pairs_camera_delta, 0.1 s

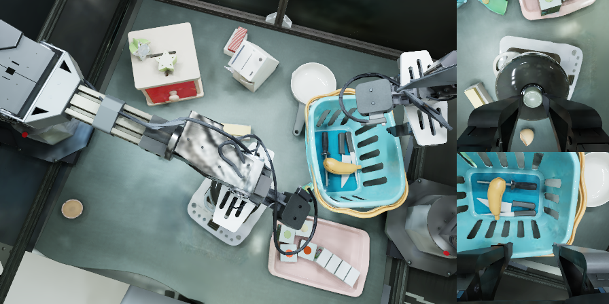R 309 -71 559, -2 15 99, -8 -99 14, 46. L 18 75 588, -1 22 97, -46 87 -20, 25. Camera 719, 1 -23 -97

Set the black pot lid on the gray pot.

R: position x=+0 y=+0 z=+0 grip=+1 | L: position x=+1 y=+0 z=-4 rotation rx=-0.4 ry=+0.7 rz=-0.2 grip=-25
